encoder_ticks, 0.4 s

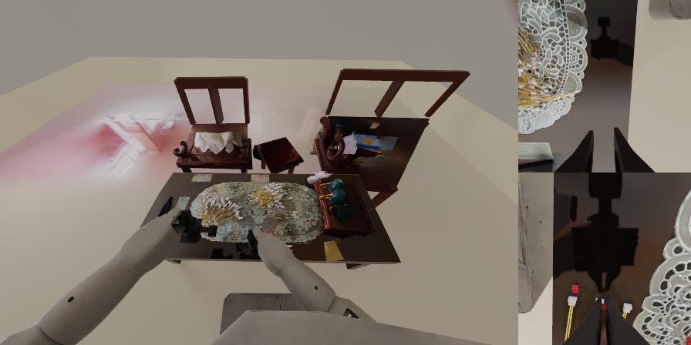R joints -5 -7 46 82 77 -36 79, 364 62 21, 0 -2 -100, 99 16 0, 4. L joints -8 53 -20 -111 -41 27 80, 377 337 174, -1 0 -100, -100 2 1, 17. Torso joints -415. Base. Camera 158 59 914, 63 0 -78, 1 -100 0
1996,1968,2577,2980,2919,1643,2944,4,1958,2647,1822,785,1576,2359,2962,17,-415,0,0,2048

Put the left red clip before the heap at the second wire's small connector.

1996,1971,2577,2979,2919,1646,2940,0,1958,2647,1822,785,1576,2359,2962,18,-415,0,0,2048
